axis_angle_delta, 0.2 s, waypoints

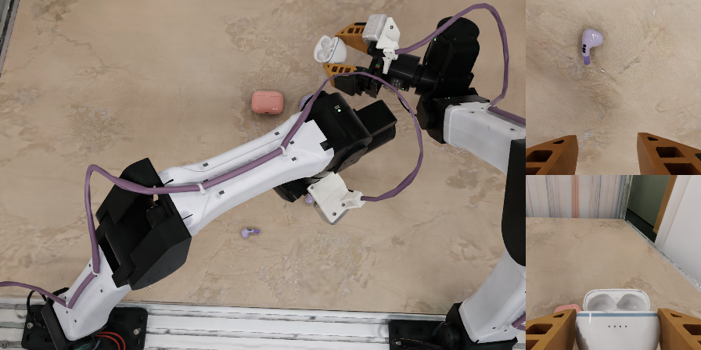R 451 -93 158, 37 92 -15, 93 -35 14, 49. L 260 -30 82, 14 18 -97, -74 67 2, 34. Camera 18 16 802, 31 0 -95, 4 -100 1

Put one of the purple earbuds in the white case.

right gripper: 4.2
left position: -0.3 -2.2 -0.9; rotation: 0.15 -0.29 -0.95 19.4; gripper: 3.5
